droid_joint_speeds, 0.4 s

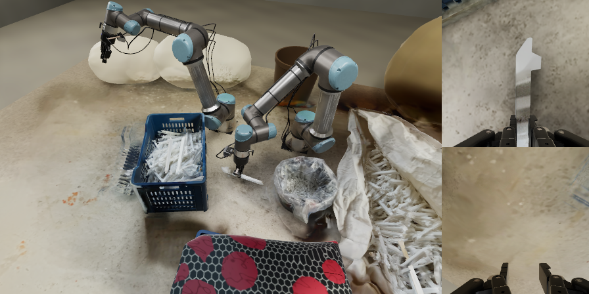R joints -8 -70 66 -107 -69 -55, 122 -984 392, 31 -38 -87, 65 76 -10, 42. L joints 41 -81 124 -133 -90 -136, 400 -14 53, 0 0 -100, -100 5 0, 17. Camera 1148 168 1066, -64 -25 -72, -36 93 0

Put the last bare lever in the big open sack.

[0.00, 0.00, 0.00, 0.00, 0.00, 0.00, 0.52, 0.00, 0.01, 0.00, 0.00, 0.00, 0.00, 1.00]
